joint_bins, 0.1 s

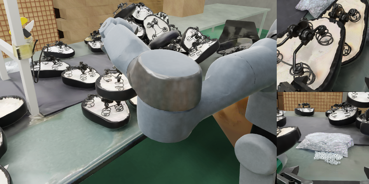R joints -97 80 34 128 8 -13 -5, 427 -217 151, 96 13 -24, 14 -99 2, 103. L joints 133 3 -107 -108 -49 35 48, 483 289 282, 43 -48 -77, -85 -51 -16, 92. Camera -161 756 661, 69 -53 -49, -61 -79 1

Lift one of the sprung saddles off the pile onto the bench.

128 128 128 128 128 128 128 255 128 139 128 140 134 121 138 225
